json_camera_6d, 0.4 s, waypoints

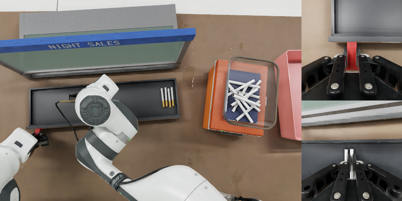R -230 -18 845, -30 -12 94, 95 -3 30, 7. L -400 122 816, -5 -19 98, 100 -8 3, 18. Camera 877, 2 -15 -99
{"right": {"position": [-0.230, -0.018, 0.845], "rotation": [0.010, -0.992, -0.123, 0.953, -0.028, 0.303], "gripper": 0.007}, "left": {"position": [-0.400, 0.122, 0.816], "rotation": [-0.071, -0.978, -0.198, 0.996, -0.078, 0.031], "gripper": 0.018}}

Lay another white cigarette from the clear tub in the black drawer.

{"right": {"position": [-0.227, -0.016, 0.845], "rotation": [0.010, -0.993, -0.118, 0.953, -0.026, 0.303], "gripper": 0.000}, "left": {"position": [-0.400, 0.122, 0.816], "rotation": [-0.070, -0.978, -0.198, 0.997, -0.077, 0.031], "gripper": 0.000}}
